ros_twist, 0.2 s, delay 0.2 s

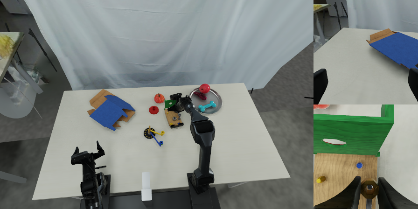R 476 -199 56, 34 7 -94, 24 -97 1, 20. L 170 334 171, 92 30 -25, 31 -95 -2, 100. Camera -149 -11 1054, 56 -4 -83, -3 -100 3

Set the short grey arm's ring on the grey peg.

right_twist: {linear: {x: 0.003, y: -0.004, z: -0.025}, angular: {x: 0.00, y: 0.00, z: 0.00}}
right_gripper: {position: 0.018}
left_twist: {linear: {x: 0.000, y: 0.000, z: 0.000}, angular: {x: 0.00, y: 0.00, z: 0.00}}
left_gripper: {position: 0.100}
